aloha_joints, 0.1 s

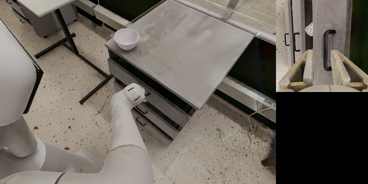R joints -3 7 49 119 -41 24 -22, 496 25 -121, 53 32 -79, 81 7 58, 32. Camera 199 -277 577, 36 38 -85, 72 -69 0
[-0.045, 0.117, 0.858, 2.083, -0.710, 0.425, -0.391, 0.19]

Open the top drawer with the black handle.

[-0.032, 0.149, 0.848, 2.069, -0.761, 0.429, -0.354, 0.19]
